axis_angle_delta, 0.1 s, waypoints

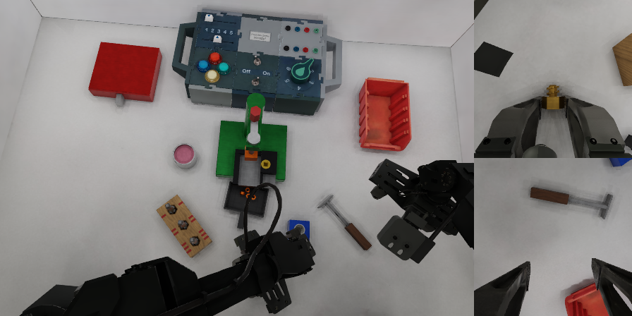R 280 -277 152, 0 0 -100, 54 84 0, 60. L 121 -7 15, -23 39 -89, 86 52 0, 27. Camera 154 16 774, 29 1 -96, 9 -100 1

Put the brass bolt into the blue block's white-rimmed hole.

right position: -0.1 0.0 0.0; rotation: 0.72 0.59 -0.37 0.1; gripper: 6.1
left position: 0.1 0.0 0.0; rotation: 0.91 0.41 0.08 0.2; gripper: 0.0
